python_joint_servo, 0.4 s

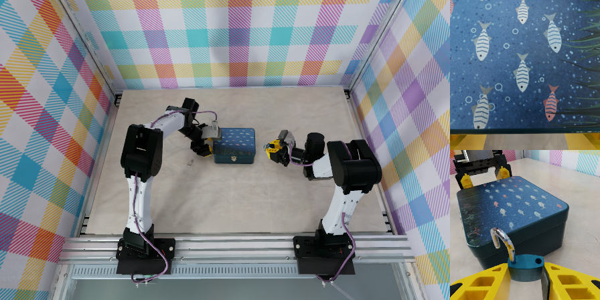R joints 4 110 32 52 -56 -18, 364 -149 81, 46 86 -24, 87 -49 -7, 24. L joints -16 128 94 -47 33 72, 404 88 41, -4 -56 -83, -100 3 2, 59. Camera -165 9 966, 51 2 -86, -1 -100 -3
right.servo_j([0.071, 1.923, 0.566, 0.909, -0.978, -0.306])
right.gripper.move(0.024)
left.servo_j([-0.282, 2.232, 1.633, -0.819, 0.579, 1.253])
left.gripper.move(0.059)

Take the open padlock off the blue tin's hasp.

right.servo_j([0.069, 1.913, 0.564, 0.973, -1.002, -0.311])
right.gripper.move(0.008)
left.servo_j([-0.282, 2.232, 1.633, -0.817, 0.577, 1.250])
left.gripper.move(0.060)
